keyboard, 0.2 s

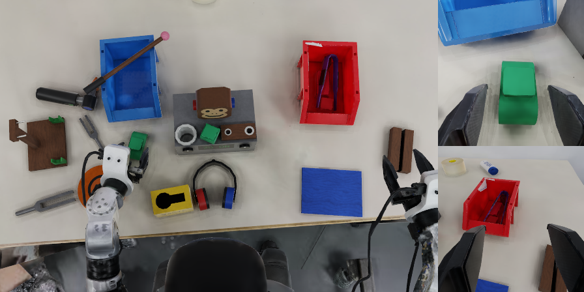R 324 740 174, -18 26 95, 98 2 18, 52. L -186 899 236, 20 50 84, 97 -2 -22, 53. Camera 922, 0 97 26, 100 0 0

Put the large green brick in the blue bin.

L> d1 f6 w4
